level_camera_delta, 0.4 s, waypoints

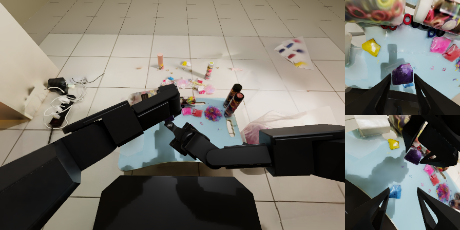R 33 544 228, -27 79 54, 63 -28 73, 61. L -15 561 327, 0 100 -1, 96 0 29, 51. Base. Camera 646, 1 86 52, 100 -1 0

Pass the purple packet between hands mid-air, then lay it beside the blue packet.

R492488501535484522501 L521474498502515498497 B500500500
